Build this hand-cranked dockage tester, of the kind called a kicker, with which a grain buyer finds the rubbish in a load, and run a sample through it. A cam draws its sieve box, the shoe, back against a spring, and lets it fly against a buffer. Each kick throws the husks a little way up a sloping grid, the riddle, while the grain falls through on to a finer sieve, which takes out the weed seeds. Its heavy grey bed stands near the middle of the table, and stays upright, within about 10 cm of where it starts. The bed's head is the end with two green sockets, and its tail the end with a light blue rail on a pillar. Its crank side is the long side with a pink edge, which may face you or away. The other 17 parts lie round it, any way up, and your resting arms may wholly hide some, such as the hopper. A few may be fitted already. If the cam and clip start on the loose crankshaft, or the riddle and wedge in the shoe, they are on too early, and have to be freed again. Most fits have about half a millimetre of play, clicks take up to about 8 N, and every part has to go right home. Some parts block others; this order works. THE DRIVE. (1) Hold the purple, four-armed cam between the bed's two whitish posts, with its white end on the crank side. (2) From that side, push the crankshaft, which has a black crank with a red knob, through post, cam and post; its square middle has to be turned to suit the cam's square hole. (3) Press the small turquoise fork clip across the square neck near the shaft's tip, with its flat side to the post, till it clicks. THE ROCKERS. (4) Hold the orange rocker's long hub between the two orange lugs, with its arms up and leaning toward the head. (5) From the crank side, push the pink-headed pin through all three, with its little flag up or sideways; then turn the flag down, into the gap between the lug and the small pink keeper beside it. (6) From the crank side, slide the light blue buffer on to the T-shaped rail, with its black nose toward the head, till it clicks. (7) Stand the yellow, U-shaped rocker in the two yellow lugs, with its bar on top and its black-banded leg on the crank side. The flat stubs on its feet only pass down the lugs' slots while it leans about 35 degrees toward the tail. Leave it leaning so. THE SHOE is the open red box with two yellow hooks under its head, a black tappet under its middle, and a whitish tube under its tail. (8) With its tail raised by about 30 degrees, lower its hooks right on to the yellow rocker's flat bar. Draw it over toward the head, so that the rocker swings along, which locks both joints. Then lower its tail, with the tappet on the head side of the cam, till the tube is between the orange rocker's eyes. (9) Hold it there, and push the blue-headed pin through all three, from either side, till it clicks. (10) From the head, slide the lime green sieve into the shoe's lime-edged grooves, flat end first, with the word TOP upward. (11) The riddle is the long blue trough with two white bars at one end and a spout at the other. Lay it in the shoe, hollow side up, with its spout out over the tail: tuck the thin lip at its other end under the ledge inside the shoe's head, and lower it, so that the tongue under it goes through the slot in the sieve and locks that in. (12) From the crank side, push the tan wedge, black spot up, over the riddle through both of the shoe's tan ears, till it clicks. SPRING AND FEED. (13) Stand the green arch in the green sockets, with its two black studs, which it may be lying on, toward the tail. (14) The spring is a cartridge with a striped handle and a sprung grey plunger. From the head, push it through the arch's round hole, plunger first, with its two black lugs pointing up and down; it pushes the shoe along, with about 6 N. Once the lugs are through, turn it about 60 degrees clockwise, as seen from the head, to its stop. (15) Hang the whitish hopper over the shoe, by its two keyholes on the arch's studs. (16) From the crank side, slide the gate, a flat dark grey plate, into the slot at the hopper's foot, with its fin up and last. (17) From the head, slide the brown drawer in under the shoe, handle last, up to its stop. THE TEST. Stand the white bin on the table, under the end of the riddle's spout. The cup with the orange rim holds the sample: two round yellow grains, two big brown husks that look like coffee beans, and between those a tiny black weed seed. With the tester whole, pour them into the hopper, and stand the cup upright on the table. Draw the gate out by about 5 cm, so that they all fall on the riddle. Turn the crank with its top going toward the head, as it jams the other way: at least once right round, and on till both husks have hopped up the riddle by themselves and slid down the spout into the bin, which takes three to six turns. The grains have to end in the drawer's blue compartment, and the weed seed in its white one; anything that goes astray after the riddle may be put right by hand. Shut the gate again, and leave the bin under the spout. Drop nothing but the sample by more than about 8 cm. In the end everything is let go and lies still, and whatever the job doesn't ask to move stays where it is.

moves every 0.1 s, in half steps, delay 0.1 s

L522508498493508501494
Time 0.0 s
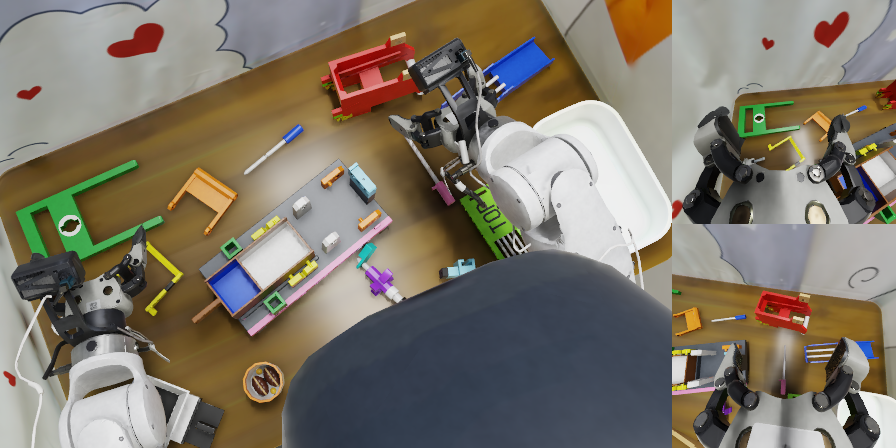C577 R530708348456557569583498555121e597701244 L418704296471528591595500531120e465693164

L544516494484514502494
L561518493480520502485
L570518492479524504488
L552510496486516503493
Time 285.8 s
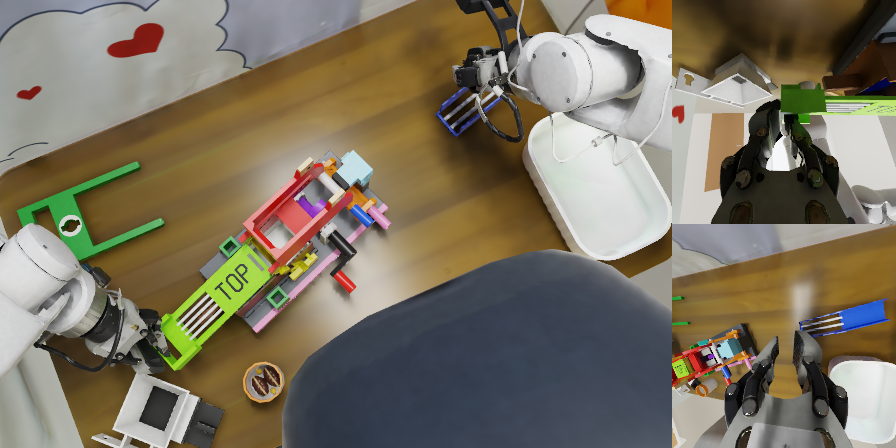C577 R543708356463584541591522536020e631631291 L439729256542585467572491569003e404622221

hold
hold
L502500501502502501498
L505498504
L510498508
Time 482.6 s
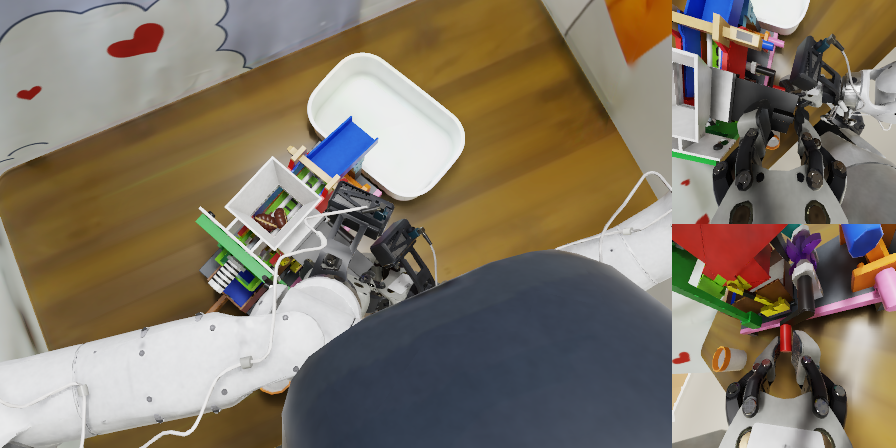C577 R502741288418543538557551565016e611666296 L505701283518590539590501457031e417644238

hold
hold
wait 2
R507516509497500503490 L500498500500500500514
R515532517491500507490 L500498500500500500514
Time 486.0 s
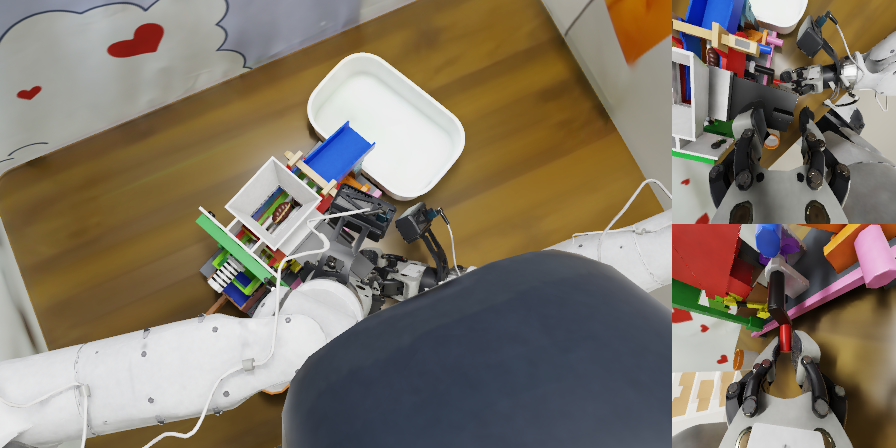C577 R504744291410532528542576550016e616667292 L505701283518590539590501457044e418644238

R537498541e531480489
R534484538e536476487
R528470531
R522464526
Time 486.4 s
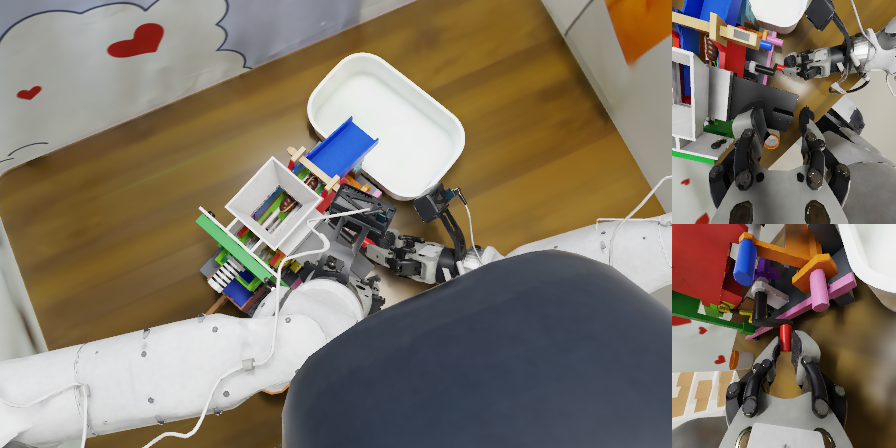C577 R511744298410533529543575550016e621664291 L505701283518590539590501457044e418644238

R513456516
R505450509
R496450498
R489452489
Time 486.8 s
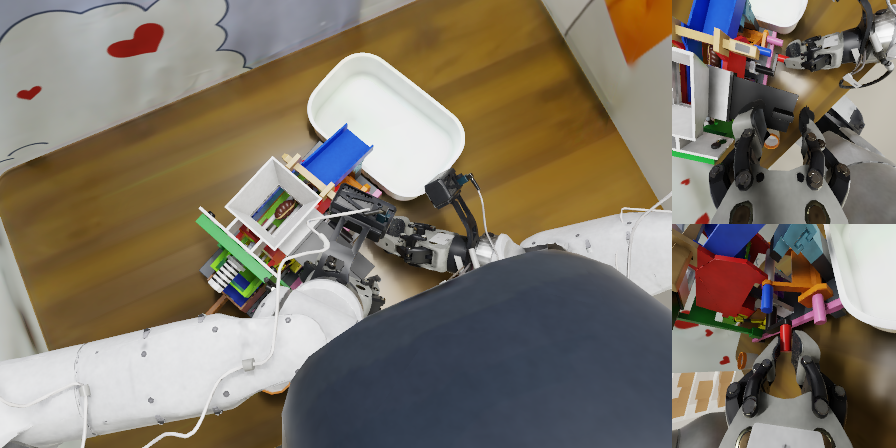C577 R514735301410534529544574550016e627657289 L505701283518590539590501457044e418644238

R481458479
R473464471
R465474464
R461484458
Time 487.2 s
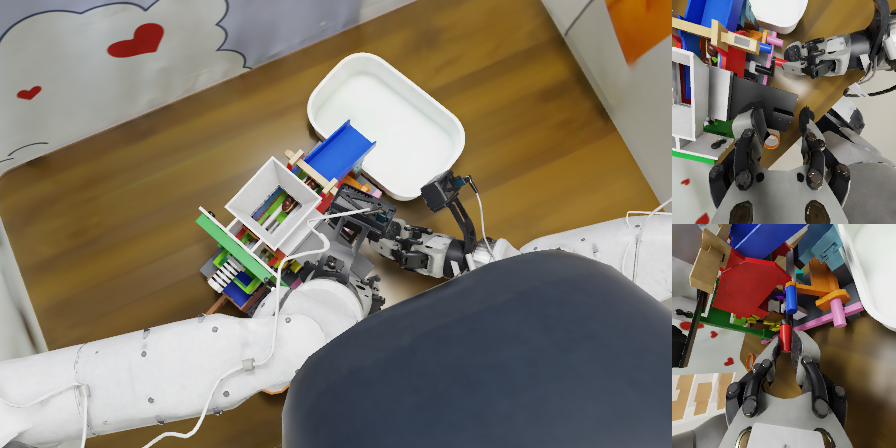C577 R511728298411534530545574550016e628656289 L505701283518590539590501457044e418644238

R462502456
R467516460e478538500
R474528470e477540497
R480536474
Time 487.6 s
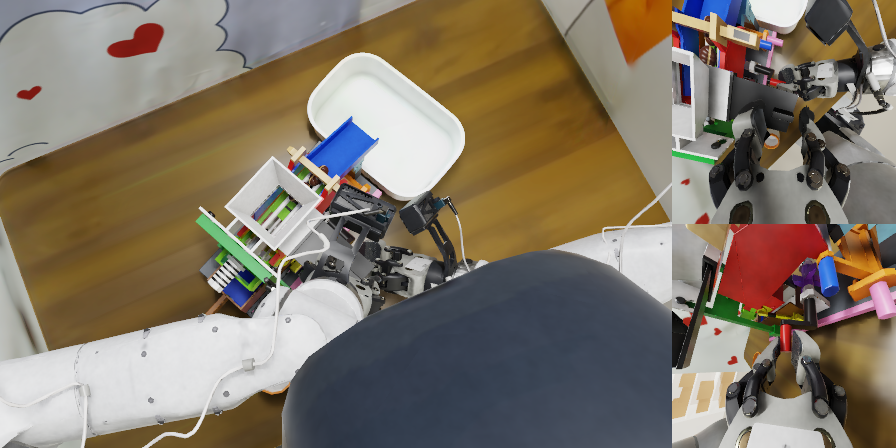C577 R503729290410533529544574551015e624661290 L505701283518590539590501457044e418644238

R487544484
R493550491
R504550502
R509550510
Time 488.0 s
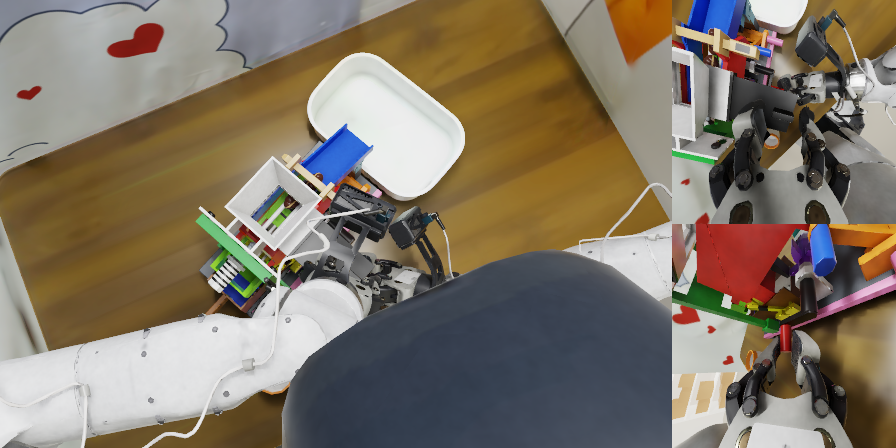C577 R501737288410533529543575550015e619667290 L505701283518590539590501457044e418644238

R518542520
R524536525
R531528535
R535520541
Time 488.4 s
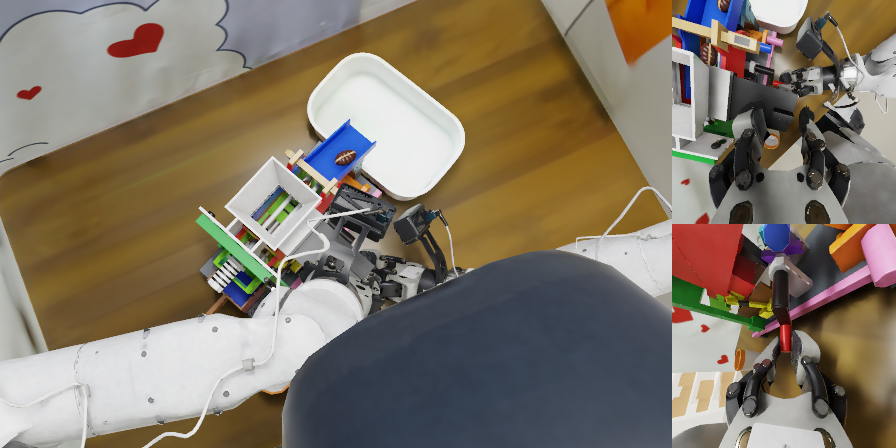C577 R504744291410532528542576550015e618669289 L505701283518590539590501457044e418644238

R538504544e528482490
R537492541e531478489
R522492524
R513486516
